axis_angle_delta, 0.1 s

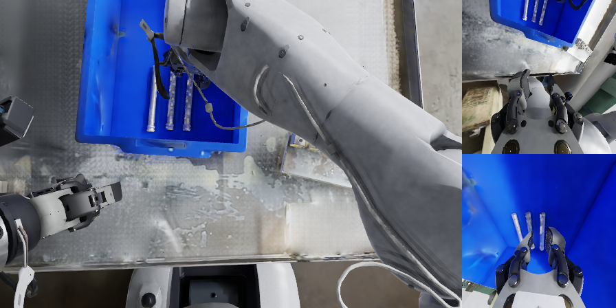R 505 52 52, 4 17 -98, -6 -98 -17, 25. L 290 146 245, 19 -38 -90, 23 -88 42, 32. Camera 304 8 694, 8 -5 -100, -1 -100 5

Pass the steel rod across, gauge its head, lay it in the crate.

right position: 0.4 0.0 7.2; rotation: 0.52 -0.85 -0.09 0.8; gripper: 2.6
left rotation: 0.95 -0.30 0.06 0.1; gripper: 3.2
